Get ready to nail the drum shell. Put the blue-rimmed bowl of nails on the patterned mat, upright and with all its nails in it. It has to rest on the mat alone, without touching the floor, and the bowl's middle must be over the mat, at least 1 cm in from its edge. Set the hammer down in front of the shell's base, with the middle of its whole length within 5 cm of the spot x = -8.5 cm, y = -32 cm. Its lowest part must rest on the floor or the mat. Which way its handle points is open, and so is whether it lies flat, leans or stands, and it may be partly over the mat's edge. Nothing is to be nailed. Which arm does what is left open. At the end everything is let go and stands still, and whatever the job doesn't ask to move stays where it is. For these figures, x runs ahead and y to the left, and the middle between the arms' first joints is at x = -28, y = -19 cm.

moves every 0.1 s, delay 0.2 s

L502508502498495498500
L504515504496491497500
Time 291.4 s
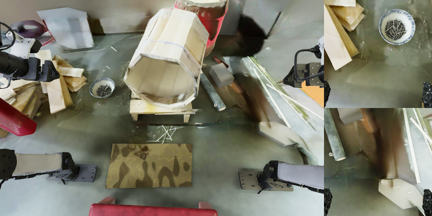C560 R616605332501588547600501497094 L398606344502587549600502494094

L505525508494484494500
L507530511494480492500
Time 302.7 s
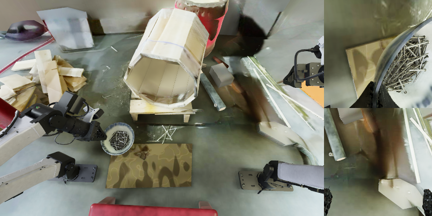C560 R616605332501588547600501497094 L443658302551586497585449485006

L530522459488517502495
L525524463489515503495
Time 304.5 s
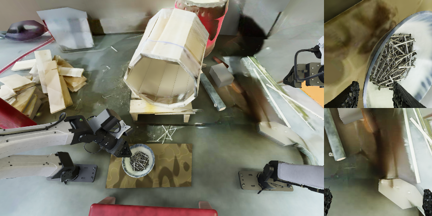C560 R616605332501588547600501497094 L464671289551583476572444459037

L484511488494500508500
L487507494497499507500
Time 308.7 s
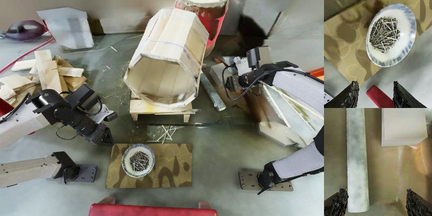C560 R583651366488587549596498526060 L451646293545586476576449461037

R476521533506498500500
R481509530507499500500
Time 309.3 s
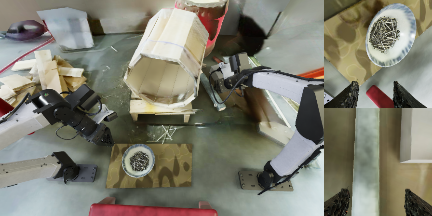C560 R574664374486586548595497532058 L451646293545586476576449461037

R488501520505501501500
R489499519505501501500
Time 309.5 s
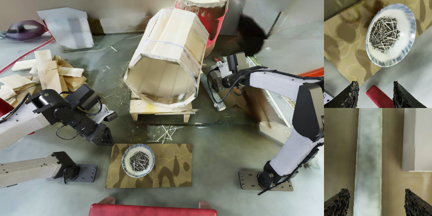C560 R572665377486586550594497533058 L451646293545586476576449461037

R490498518506501501500
R489498518506501501500
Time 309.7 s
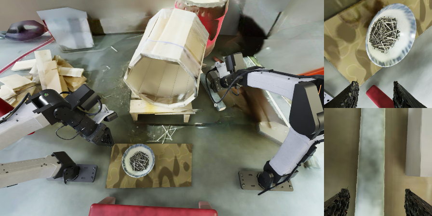C560 R571666378485586550594497533058 L451646293545586476576449461037

R490498518505501500500
R490498517505501500500
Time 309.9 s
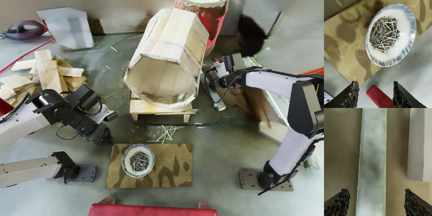C560 R570667379485585550594497534058 L451646293545586476576449461037

R492496516505501500500
R494495513504502501500
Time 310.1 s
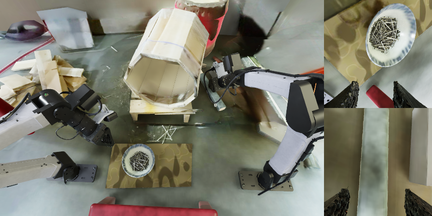C560 R569667380485585550594497534058 L451646293545586476576449461037

R495495513504502501500
R495495512504502501500
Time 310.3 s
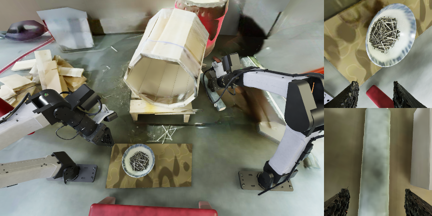C560 R569668380485585551594496534058 L451645293545586476576449461037

R496496511504502501500
R496496511504502500500
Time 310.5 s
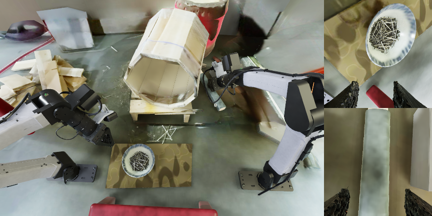C560 R569668381485585551594496534058 L451645293545586476576449461037

R496496509503501500500
R497496507
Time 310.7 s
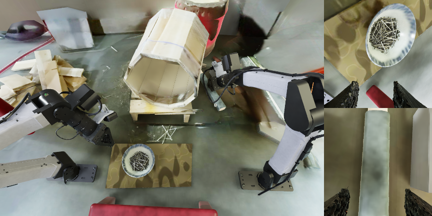C560 R568667381485584552594496534058 L451645293545586476576449461037

R499497504
hold
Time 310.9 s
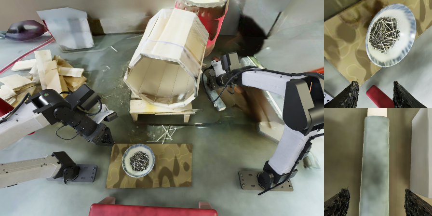C560 R568667383485583553594496533058 L451645293545586476576449461037

hold
hold
